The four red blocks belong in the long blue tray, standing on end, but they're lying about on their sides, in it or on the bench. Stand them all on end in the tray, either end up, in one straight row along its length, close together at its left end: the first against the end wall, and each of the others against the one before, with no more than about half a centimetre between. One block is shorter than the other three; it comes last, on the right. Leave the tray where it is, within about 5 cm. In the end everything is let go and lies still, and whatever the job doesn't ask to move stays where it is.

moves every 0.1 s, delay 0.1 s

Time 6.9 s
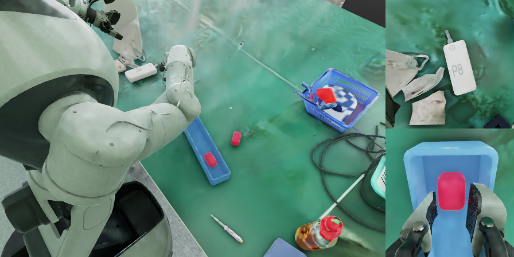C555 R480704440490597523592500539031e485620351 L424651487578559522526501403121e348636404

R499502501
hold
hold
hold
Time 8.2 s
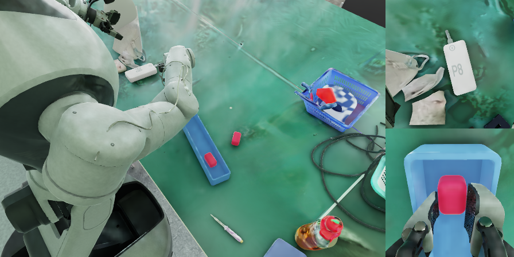C555 R480705440490597523592500540028e485619351 L424651487578559522526501403121e348636404

R500474500
R507470499
R514473495501499500500
R521479491
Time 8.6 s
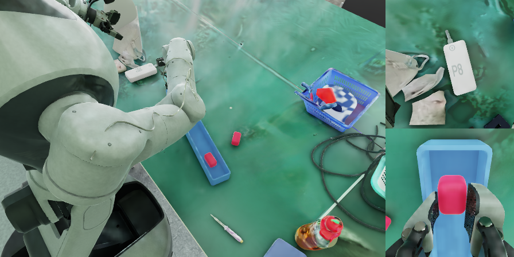C555 R481694439490597522591500541028e490620348 L424651487578559522526501403121e348636404

R524483489
R527488487500499500500
R528491486
R529495486
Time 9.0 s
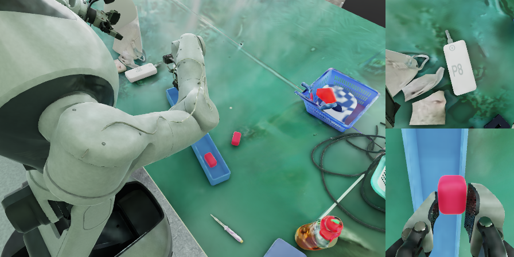C555 R490689434489597523590500543028e498620343 L424651487578559522526501403121e348636404

R529497486e521494486
R529500485500499500500e521493486
R532502485
R529505485
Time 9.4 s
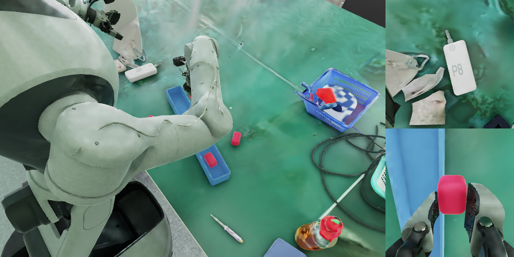C555 R501688429489597523590500544028e504618338 L424651487578559522526501403121e348636404

R527507485
R525509487500499500500
R522510488
R519511490
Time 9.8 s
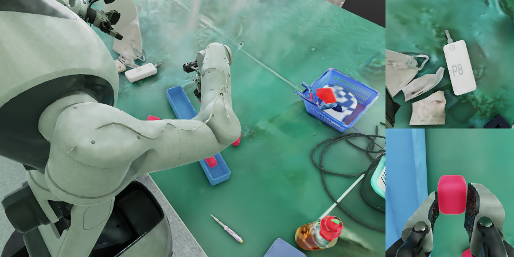C555 R510692424489597523589500545028e508618334 L424651487578559522526501403121e348636404

R517512491
R513512492499499500500
R511512492
R509511494
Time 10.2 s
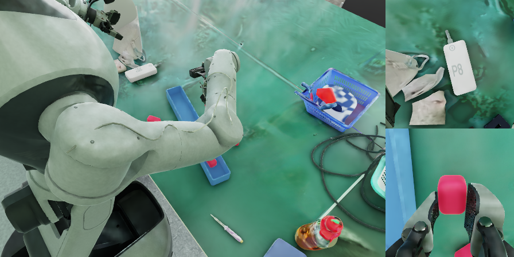C555 R515696421489597522589500546028e509618332 L424651487578559522526501403121e348636404

R508510495500499500500
R507510495
R506510495
R505510495
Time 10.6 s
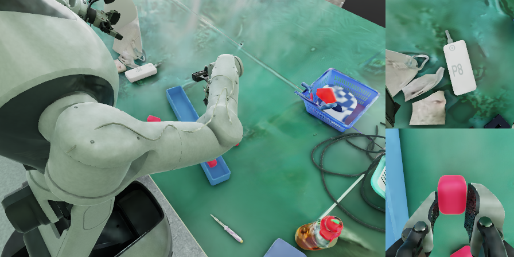C555 R518699420488597523588500547028e509619332 L424651487578559522526501403121e348636404

R504510496499499500500
R502507498
R501506499
R501506500
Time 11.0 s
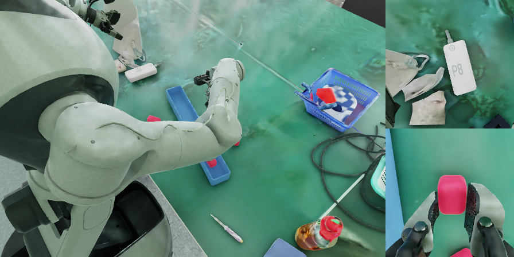C555 R519702419488597522588500548028e508619333 L424651487578559522526501403121e348636404

R501506499500499500500
R500506499
R500507499
R500507499
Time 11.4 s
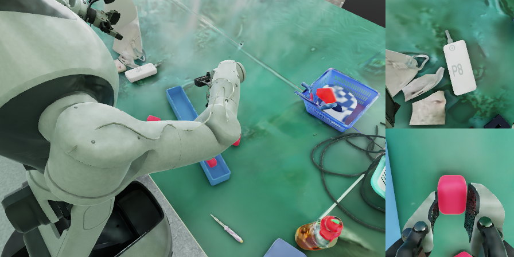C555 R520704419488597522588500548028e508619333 L424651487578559522526501403121e348636404

R499504499
R498502500
hold
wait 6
R500500500500499500514
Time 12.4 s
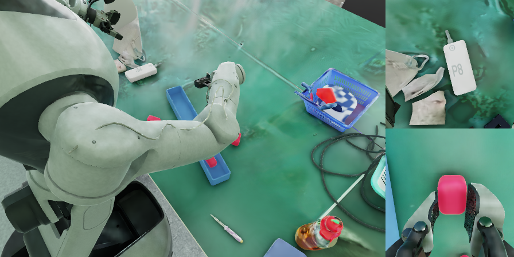C555 R520705419488597522588500548028e507619334 L424651487578559522526501403121e348636404

R500500500500499500509
hold
hold
hold
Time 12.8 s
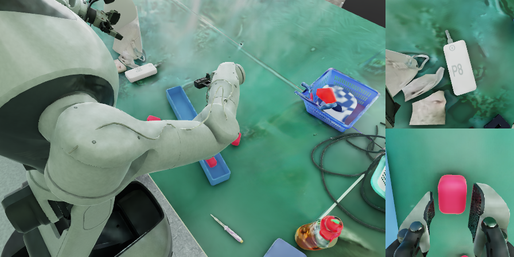C555 R520705419488597522587500549037e508619332 L424651487578559522526501403121e348636404

hold
R500487500
R500474500
R508473490505505494500
R514480478510510488500
R513491465510509487500
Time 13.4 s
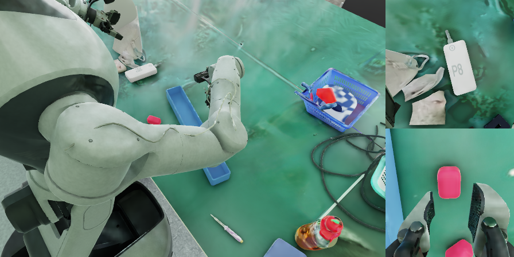C555 R522695416499596529590489542037e512620323 L424651487578559522526501403121e348636404

R512495463510508487500
R512497464510506486500
R511499463509504485500
R510501464505498485500
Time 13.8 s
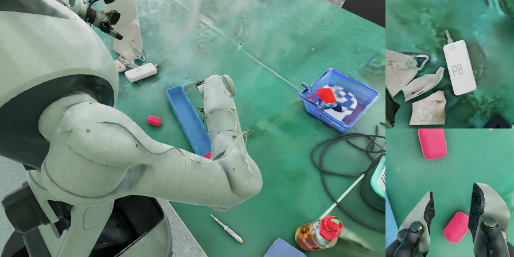C555 R528692403523587543588463529037e516623301 L424651487578559522526501403121e348636404

R510502465501493485500
R511502469498490486500e501495470
R509504472495487488500e502493476
R508504476492485491500
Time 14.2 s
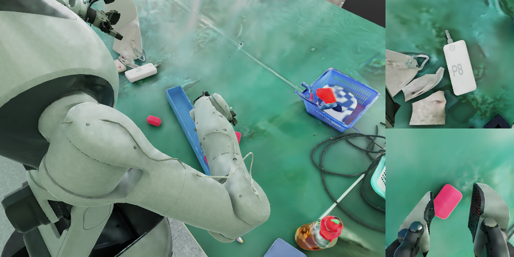C555 R531693392533582546573447543037e518621289 L424651487578559522526501403121e348636404

R509503478491484493500
R510501483492485494500
R509503484492485494500
R506501491488471486500
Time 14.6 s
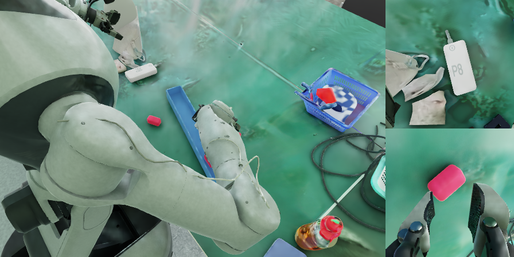C555 R534695385530585543555447565037e520616285 L424651487578559522526501403121e348636404

R504500496484458479500
R502499499483455477500
R503498498483455477500
R502498499483454477500
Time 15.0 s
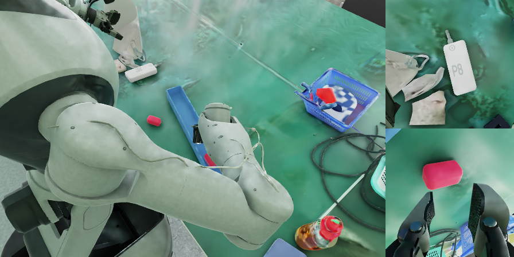C555 R534695384530586542485461591037e525607288 L424651487578559522526501403121e348636404

R502497500484454477500
R503499496487466485500
R505501493490479493500
R507502493492483496500
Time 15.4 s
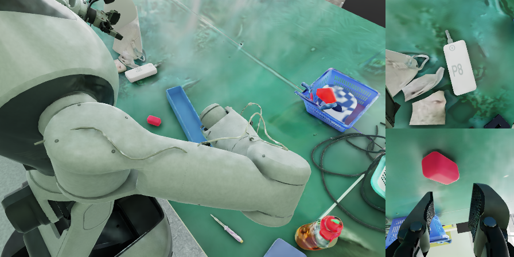C555 R534696383527588540435486574037e530595294 L424651487578559522526501403121e348636404

R507502493492483497500
R507503493492482498500
R506504495493482498500
R506502497496490498500
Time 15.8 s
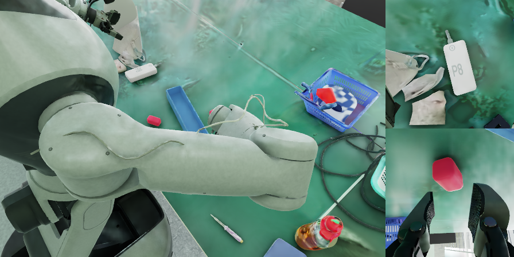C555 R536698380519591536417495556037e531588297 L424651487578559522526501403121e348636404

R504502498496492499500
R502504497495488500500
R504504498496489500500
R504504499496489500500e500486518
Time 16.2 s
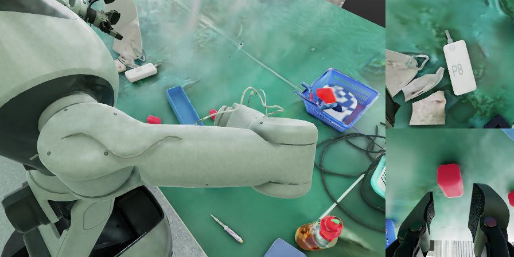C555 R537699379514593533410499543037e531585302 L424651487578559522526501403121e348636404

R503506499496487500500e499485523
R505504501496487499500
R504502501498494499500
hold
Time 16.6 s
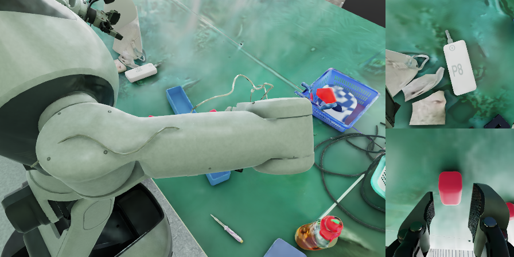C555 R538701379509595530404500529037e531581307 L424651487578559522526501403121e348636404

hold
hold
R500503501
R501505502
R500504502
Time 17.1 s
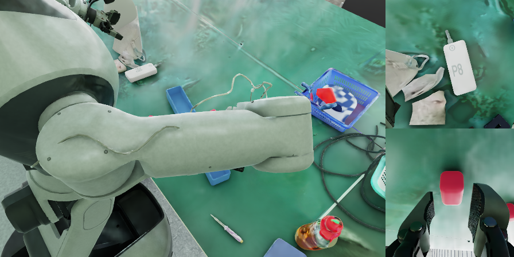C555 R538702379510595530404501529037e531581308 L424651487578559522526501403121e348636404

R500504503e498497512
R500505504e497497514
R502504502
R501504503
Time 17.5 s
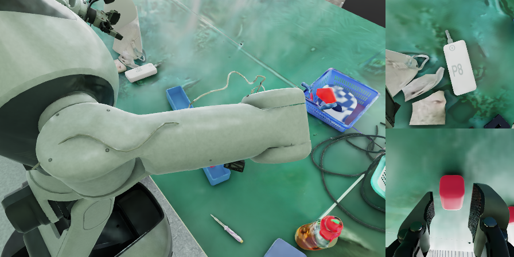C555 R539703380510595531404500530037e530581311 L424651487578559522526501403121e348636404

R500506503
R499505502
R499505503e498500509
R499505504e498500510
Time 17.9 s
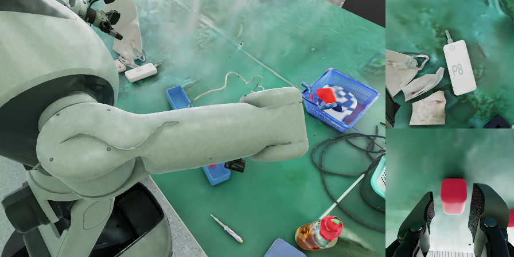C555 R539706381510595531405500530037e530583313 L424651487578559522526501403121e348636404

R500504502
R500505502
R500507502
R499505502
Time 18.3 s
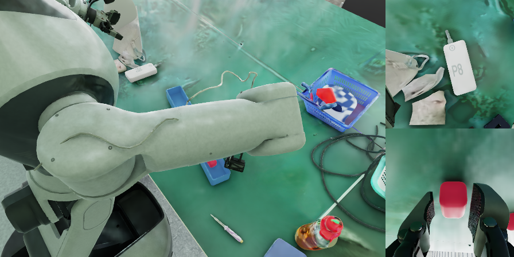C555 R539708381510595530404501529037e529583315 L424651487578559522526501403121e348636404

R499502501
hold
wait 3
R499500501500499501495
R499499501500499501495
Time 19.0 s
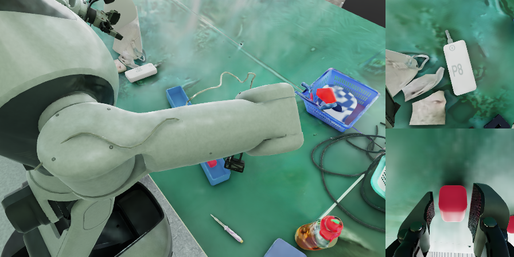C555 R539708382509595531404500529035e529584316 L424651487578559522526501403121e348636404

R500500500500500501495
R500500500500500501495
R500500500500500500495
R499500500500500500495
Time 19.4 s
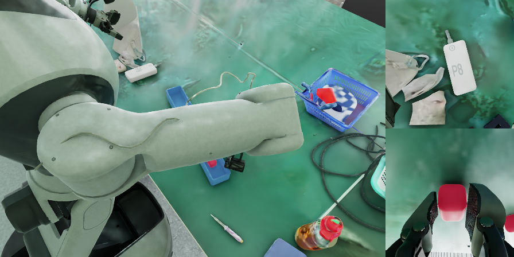C555 R539708382509595531404499529030e529584316 L424651487578559522526501403121e348636404

R499500500500500500495
R500487500500500500495
R500474500500500500508
R497470505500505506500
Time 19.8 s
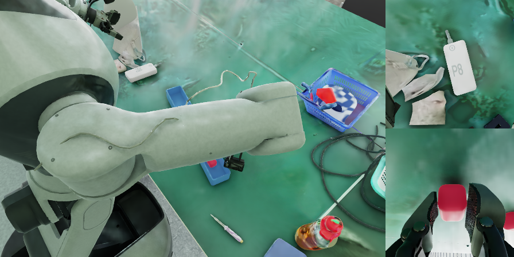C555 R538703382508595530404499529030e529581315 L424651487578559522526501403121e348636404

R491473509500510513500
R486476516501511515500
R486479518500512514500
R484483519499512513500
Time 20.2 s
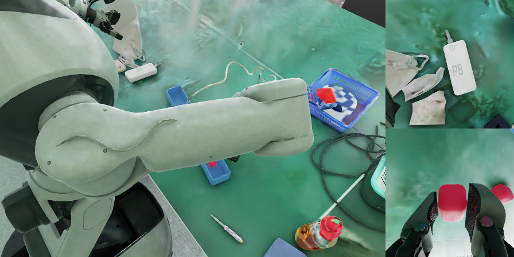C555 R532694386493595529412480543030e530578313 L424651487578559522526501403121e348636404

R483485519499512513500
R481487520499512513500
R481488520498513513500
R479489521498513513500
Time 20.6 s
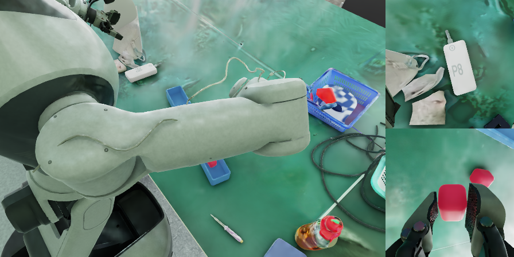C555 R525688394479593529428465560030e530579314 L424651487578559522526501403121e348636404

R479491521498513512500
R478492520498513512500
R477493520498513512500
R477494520497514512500
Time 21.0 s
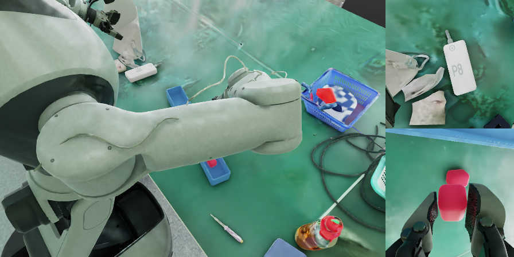C555 R516685402469589532449456574030e529582317 L424651487578559522526501403121e348636404

R478494521497514512500
R478495522498514511500
R478496522498514511500
R476497521498514512500
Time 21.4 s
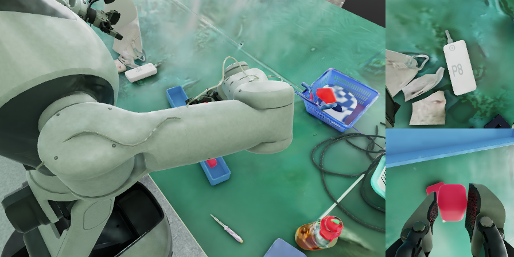C555 R507682410461585536474452584030e527587320 L424651487578559522526501403121e348636404

R477498521498514511500
R477499520498514511500
R477499521498514512500e494523503
R477501521498514512500e493525504
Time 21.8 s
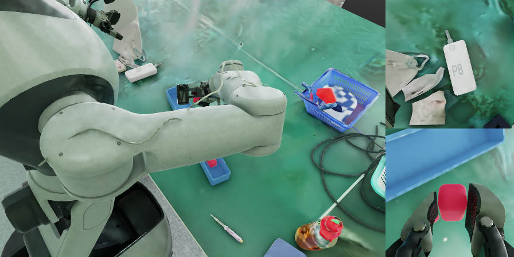C555 R498681419456579542501453588030e525594322 L424651487578559522526501403121e348636404

R476502521498514512500
R477504518498514512500
R479504517499514512500
R483505515499514513500
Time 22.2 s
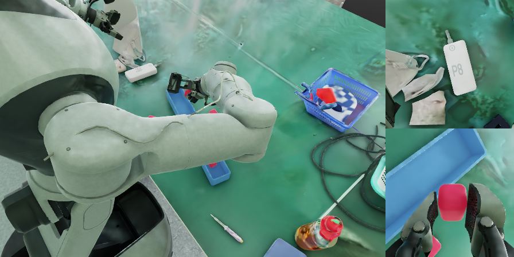C555 R490682427452572551528457586030e523602323 L424651487578559522526501403121e348636404

R485505514499514513500
R488506512500514512500
R488506510500514513500
R490507507500514513500
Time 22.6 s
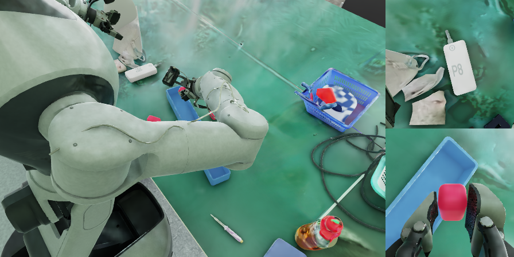C555 R485684432451563561552465578030e520610322 L424651487578559522526501403121e348636404

R492507506500514513500
R494507505500513513500
R494507505501513513500
R496507504502513514500e489523489
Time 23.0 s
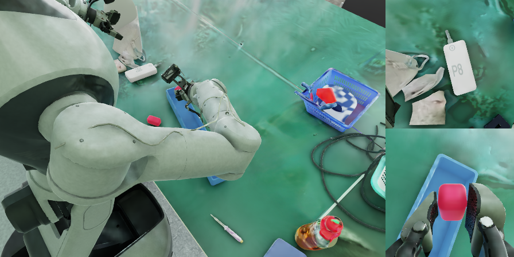C555 R482686435453552571572476565030e516618319 L424651487578559522526501403121e348636404

R495508503502513514500
R497508503502512513500
R497507503502510512500
R498506503502508510500
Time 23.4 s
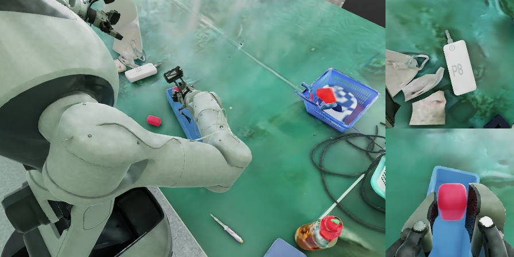C555 R481688437457541581585489551030e512625316 L424651487578559522526501403121e348636404

R496505503502507509500
R496506503503508510500
R496506503503507510500
R497505501501504505500
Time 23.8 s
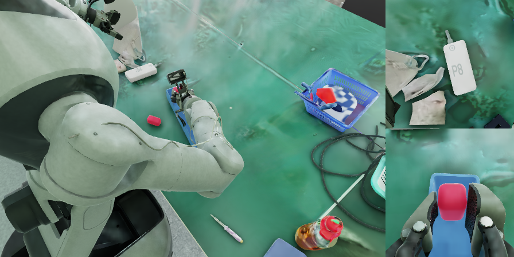C555 R479691438461532586591499541030e509629315 L424651487578559522526501403121e348636404

hold
hold
hold
hold
